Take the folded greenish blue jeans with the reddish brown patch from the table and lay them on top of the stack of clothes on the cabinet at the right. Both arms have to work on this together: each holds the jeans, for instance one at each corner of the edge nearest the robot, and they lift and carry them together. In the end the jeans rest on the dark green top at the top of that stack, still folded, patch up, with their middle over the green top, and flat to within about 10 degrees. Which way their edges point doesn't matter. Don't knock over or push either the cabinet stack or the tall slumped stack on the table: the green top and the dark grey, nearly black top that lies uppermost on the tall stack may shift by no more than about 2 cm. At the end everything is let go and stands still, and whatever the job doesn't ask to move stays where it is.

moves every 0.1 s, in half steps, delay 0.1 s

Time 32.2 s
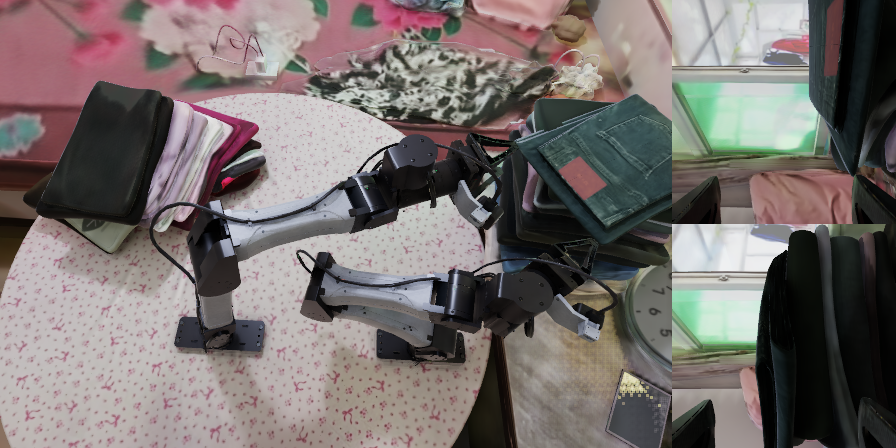C562 R603648314584500554500600499070 L575631349595498531502600502066

hold
hold
hold
hold
hold
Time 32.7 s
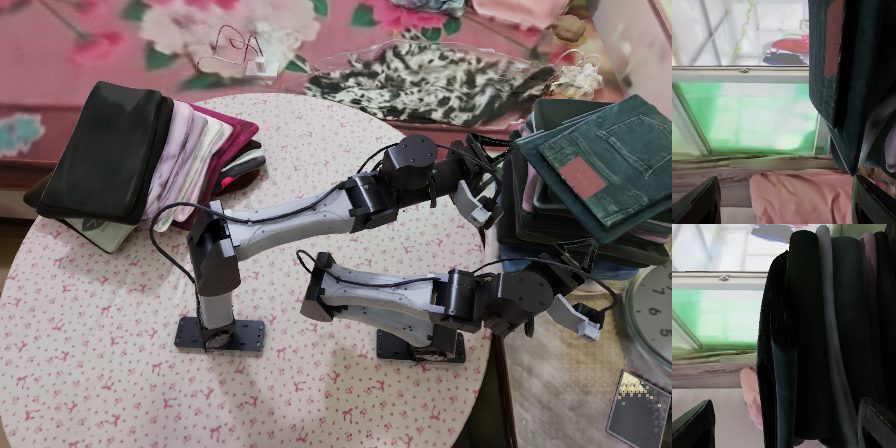C562 R603647314584500554501600499070 L575631349595498531502600502066

hold
hold
hold
hold
hold
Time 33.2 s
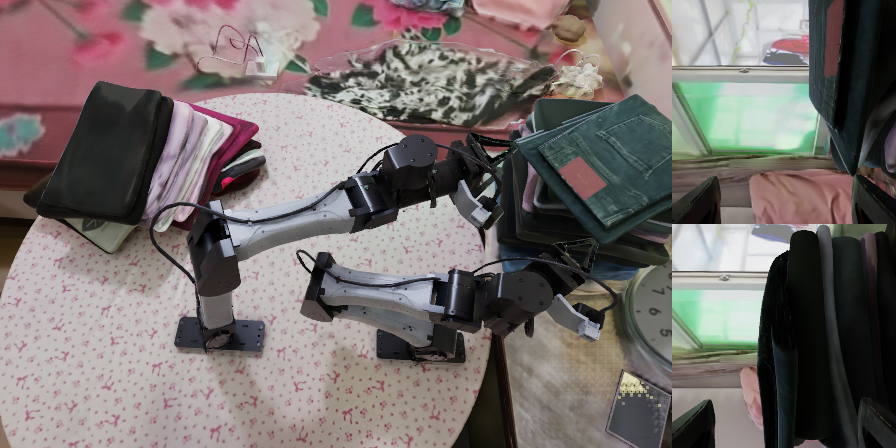C562 R603647314584500554501600499070 L575631349595498531502600502066

done
